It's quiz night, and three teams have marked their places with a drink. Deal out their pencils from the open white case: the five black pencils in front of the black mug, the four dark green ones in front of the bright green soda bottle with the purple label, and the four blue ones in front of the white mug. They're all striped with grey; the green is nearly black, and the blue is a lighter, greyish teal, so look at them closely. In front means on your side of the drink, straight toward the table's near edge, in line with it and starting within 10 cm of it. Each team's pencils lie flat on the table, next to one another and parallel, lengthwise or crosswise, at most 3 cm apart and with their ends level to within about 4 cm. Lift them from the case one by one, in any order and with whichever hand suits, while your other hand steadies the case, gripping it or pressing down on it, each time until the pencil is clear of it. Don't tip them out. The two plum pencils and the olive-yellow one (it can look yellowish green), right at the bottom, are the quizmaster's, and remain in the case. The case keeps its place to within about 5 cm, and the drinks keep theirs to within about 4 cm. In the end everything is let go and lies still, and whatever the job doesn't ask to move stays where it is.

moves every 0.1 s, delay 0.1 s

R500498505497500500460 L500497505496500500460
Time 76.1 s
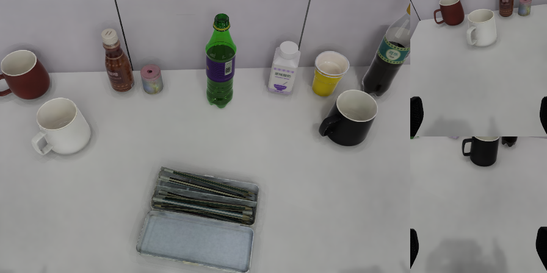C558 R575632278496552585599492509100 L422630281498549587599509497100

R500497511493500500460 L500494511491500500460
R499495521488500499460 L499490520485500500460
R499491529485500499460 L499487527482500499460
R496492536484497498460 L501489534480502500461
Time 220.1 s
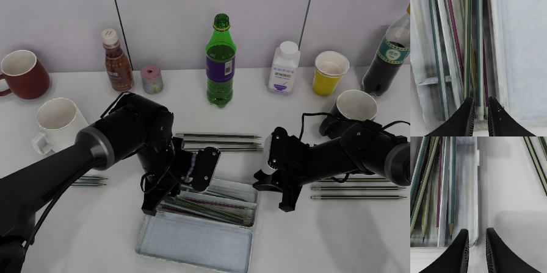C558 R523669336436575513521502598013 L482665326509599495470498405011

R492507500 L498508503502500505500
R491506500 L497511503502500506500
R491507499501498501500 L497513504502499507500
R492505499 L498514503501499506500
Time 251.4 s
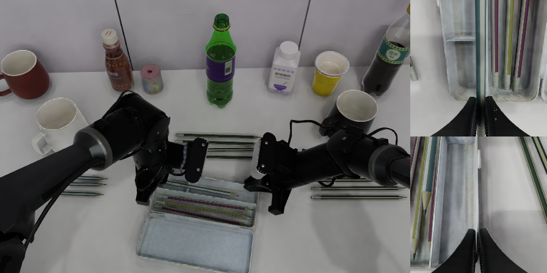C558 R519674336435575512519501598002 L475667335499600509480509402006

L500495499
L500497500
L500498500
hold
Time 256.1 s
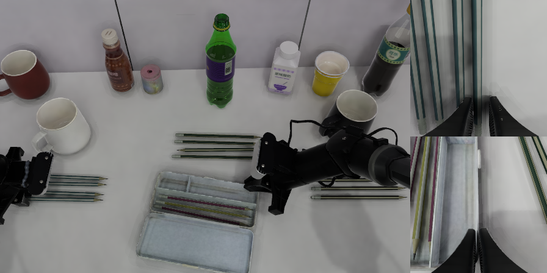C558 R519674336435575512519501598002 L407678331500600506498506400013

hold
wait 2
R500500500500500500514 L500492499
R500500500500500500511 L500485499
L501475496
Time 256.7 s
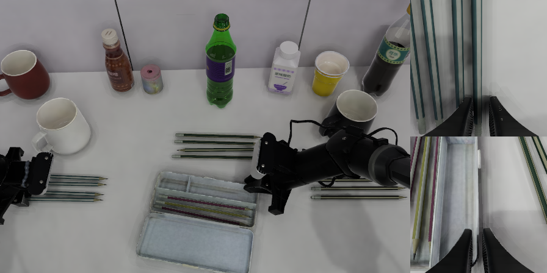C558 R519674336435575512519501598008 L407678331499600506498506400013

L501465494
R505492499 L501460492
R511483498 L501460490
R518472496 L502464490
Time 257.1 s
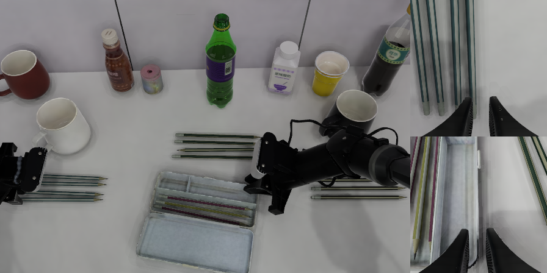C558 R519673336435575512520502598013 L407669328499600506498506400013

R523466495 L502467490
R520472495 L501477494
R514481496 L500485498
R510489496 L499490501
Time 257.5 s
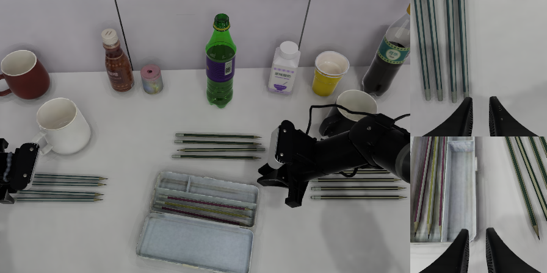C558 R525663335434574513520501598013 L408662325500600505498505400013

R508492497 L499492502
R508492498 L499492502
R507491498 L499492502
R507491498 L499494501
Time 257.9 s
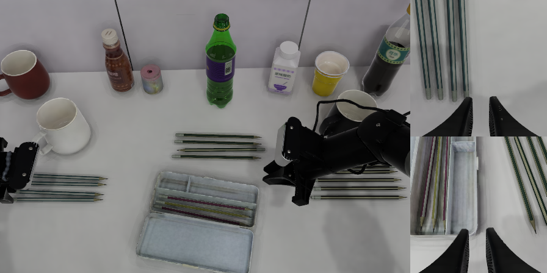C558 R527661335434575512520502598013 L408661325499600505498505400013

R506494498 L500496500
R504497499
R503498499
R503498499
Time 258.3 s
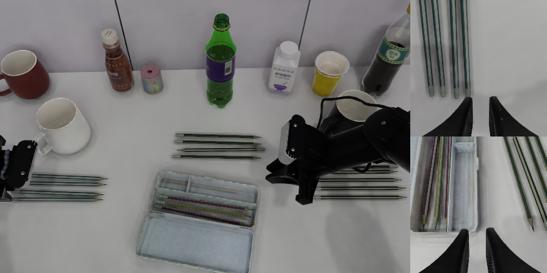C558 R528659334434575512520502598013 L408659325499600506498506400013

R503499499
R503499499
R502499499
hold
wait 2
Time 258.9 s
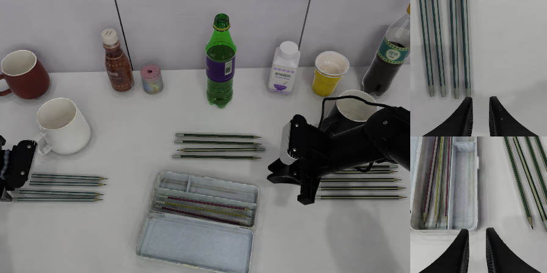C558 R528659334435575512520501598013 L408659325499600506498506400013

hold
hold
hold
hold
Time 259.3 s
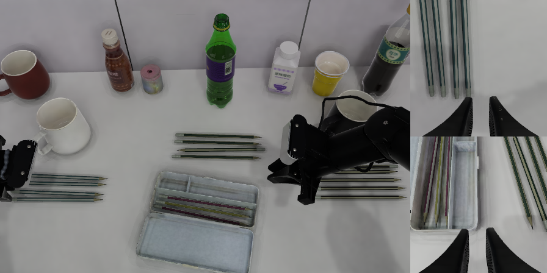C558 R529659334435575512520501598013 L408659325499600507498506400013

hold
hold
hold
hold
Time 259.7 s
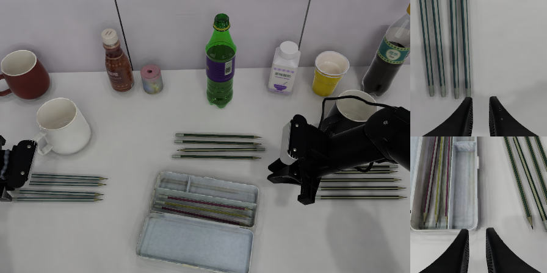C558 R529659334435575512520501598013 L408659325499600507498506400013

hold
hold
hold
hold
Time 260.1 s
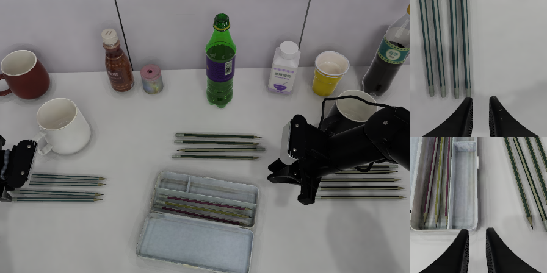C558 R529659334435575512520501598013 L408659325499600507498506400013

done
